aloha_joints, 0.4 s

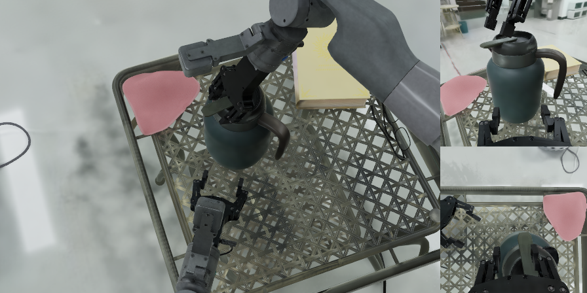R joints 84 26 -78 -54 21 23 79, 559 -82 258, 2 48 -88, 100 2 3, 44. L joints 6 9 31 -104 -4 16 -3, 458 -44 157, 81 -55 -20, -56 -83 0, 59. Camera 132 83 1122, 38 -14 -92, -35 -94 0
[0.099, 0.152, 0.540, -1.813, -0.074, 0.284, -0.060, 0.84, 1.461, 0.462, -1.360, -0.935, 0.362, 0.409, 1.385, 0.63]

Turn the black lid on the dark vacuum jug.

[0.083, 0.171, 0.561, -1.811, -0.099, 0.281, -0.038, 0.83, 1.579, 0.325, -1.603, -0.724, 0.527, 0.290, 1.390, 0.62]
